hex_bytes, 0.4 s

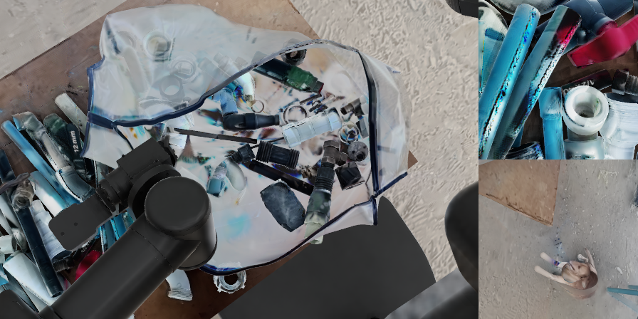R 321 729 442, -62 58 53, 66 2 75, 105. L -176 929 109, -20 98 -7, -61 -7 79, 17. Camera 970, 0 98 20, 100 0 0

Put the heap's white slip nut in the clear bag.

8008008008008008000007F28008048177F2801FFF
